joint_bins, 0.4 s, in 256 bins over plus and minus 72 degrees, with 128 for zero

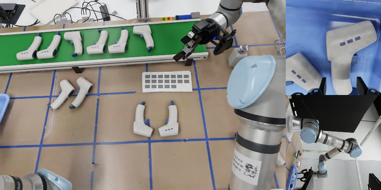R joints 84 -37 46 1 -48 78, 546 -114 318, -65 75 14, 2 -16 99, 88. L joints -24 -108 -117 -35 91 158, 335 821 62, 3 14 -99, -100 3 -3, 52. Camera 178 -13 815, 40 4 -91, -3 -100 -5

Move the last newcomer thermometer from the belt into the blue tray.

128 128 128 128 128 128 255 117 117 154 112 126 77 163
